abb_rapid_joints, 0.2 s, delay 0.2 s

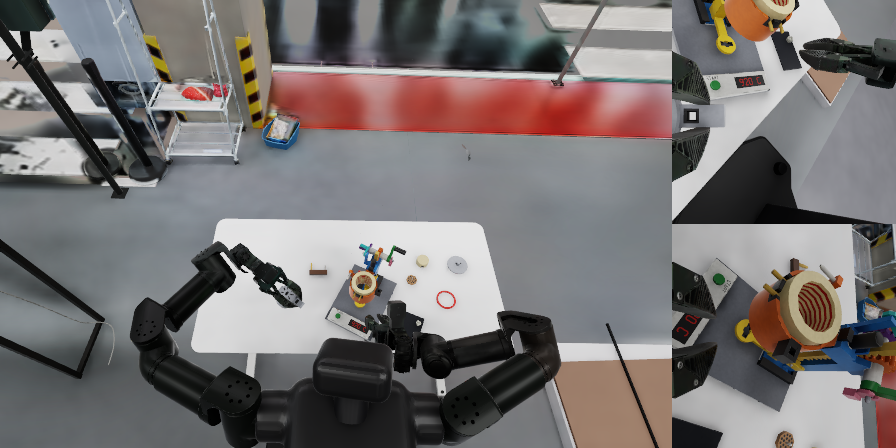R joints -92 -61 133 -150 -96 -20 -68, 347 -105 172, 67 20 -71, 12 -98 -16, 24. L joints -70 63 -79 -93 30 -22 -78, 377 156 219, -30 -64 -70, -77 60 -22, 22. Camera -109 45 1399, 56 -1 -83, 2 -100 2
T_ROB_R: MoveAbsJ [-91.6,-61.3,133.4,-150.1,-95.8,-19.8,-68.3], vmax, fine, tool0;
T_ROB_R: g_MoveTo 24.4;
T_ROB_L: MoveAbsJ [-70.3,62.7,-78.6,-93.4,29.5,-21.5,-77.8], vmax, fine, tool0;
T_ROB_L: g_MoveTo 21.9;

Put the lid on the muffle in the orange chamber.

T_ROB_L: MoveAbsJ [-70.9,59.2,-77.4,-93.3,36.2,-16.6,-76.3], vmax, fine, tool0;
T_ROB_L: g_MoveTo 0.0;
